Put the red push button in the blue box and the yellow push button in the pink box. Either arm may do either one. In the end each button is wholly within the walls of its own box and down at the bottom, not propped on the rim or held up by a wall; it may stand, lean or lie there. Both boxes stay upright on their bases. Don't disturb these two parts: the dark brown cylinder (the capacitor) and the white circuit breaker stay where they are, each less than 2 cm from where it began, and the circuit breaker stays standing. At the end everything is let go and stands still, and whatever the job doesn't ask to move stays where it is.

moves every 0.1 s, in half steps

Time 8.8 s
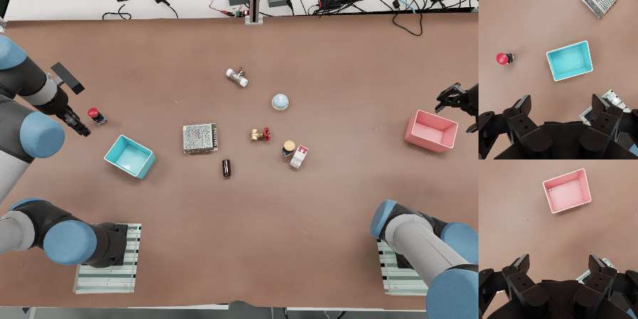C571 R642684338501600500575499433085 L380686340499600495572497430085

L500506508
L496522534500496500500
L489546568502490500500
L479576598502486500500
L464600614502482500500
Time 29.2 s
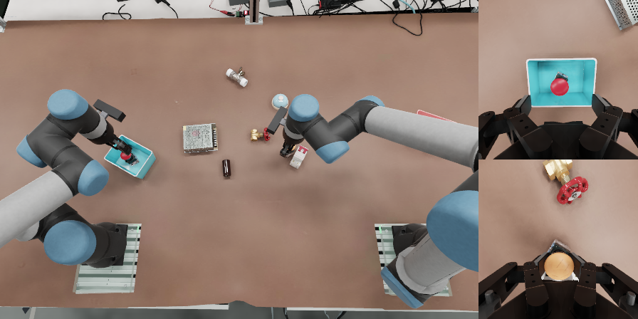C571 R539744344500600500551500586032 L392724337500600500587500452085

R490404506
R492384504
R494378504
R494386502
R496430502
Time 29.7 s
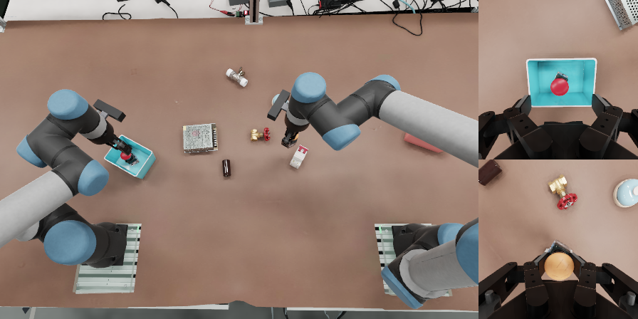C571 R538721345500600499551501586032 L392724337500600500587500452085

R496466500
R498494500
R498496500
R498496502
R498496500
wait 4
R508500506500502500490
R530500524500510500490
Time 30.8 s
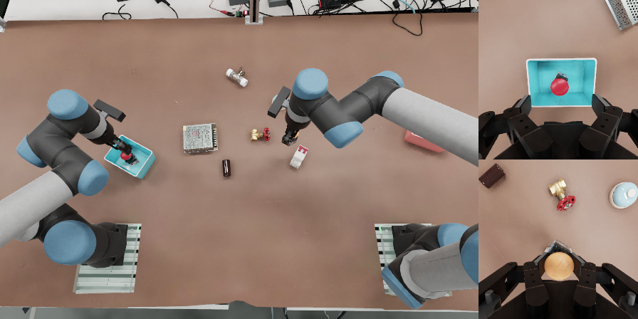C571 R538719345500600500552500586032 L392724337500600500587500452085

R567500551500522500490
R605500573500534500490
R643502588500544500490
R673504594500552500490
R701506591500560500490
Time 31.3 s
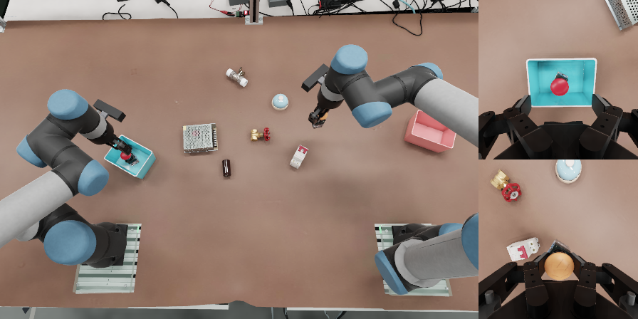C571 R567719363500600500575500566032 L392724337500600500587500452085

R721506579500566500490
R737506559500570500490
R743508539500570500490
R744510517500572500490
R736510495500570500490
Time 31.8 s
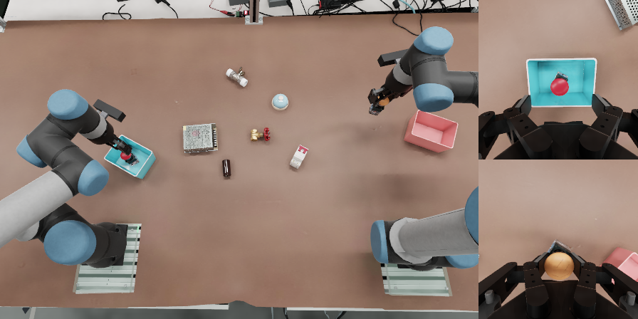C571 R620721374500600500599500517032 L392724337500600500587500452085

R724510473500570500490
R703510459500564500490
R677512448500558500490
R649510446500550500490
R619508448500542500490
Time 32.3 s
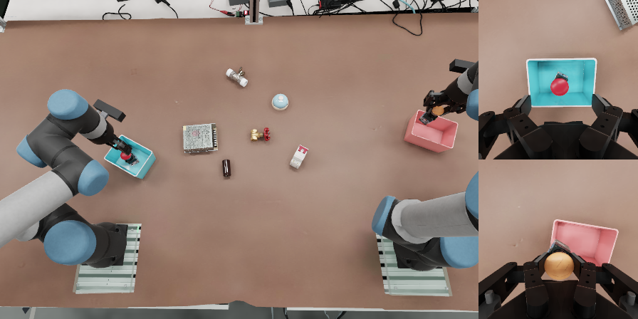C571 R662722364500600500596500471032 L392724337500600500587500452085

R585506457500532500490
R550506471500520500490
R522504486500508500490
R506504496
hold
